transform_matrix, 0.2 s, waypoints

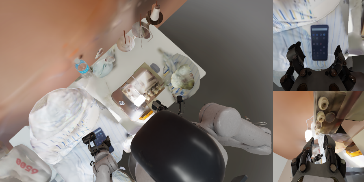R 234 -163 176, 100 7 -4, -3 -12 -99, 32. L 303 209 101, 49 -9 -87, -21 -98 -2, 102. Camera 194 19 1269, 14 -14 -98, -71 -71 0
right matrix: 0.073 -0.034 0.997 0.234 -0.991 -0.118 0.068 -0.163 0.116 -0.992 -0.042 0.176; gripper: 0.032
left matrix: 0.844 -0.210 0.493 0.303 -0.193 -0.977 -0.086 0.209 0.500 -0.022 -0.866 0.101; gripper: 0.102

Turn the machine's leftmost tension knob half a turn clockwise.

right matrix: 0.046 -0.008 0.999 0.239 -0.999 0.014 0.047 -0.160 -0.014 -1.000 -0.007 0.179
left matrix: 0.844 -0.210 0.493 0.303 -0.192 -0.978 -0.087 0.209 0.500 -0.021 -0.866 0.101
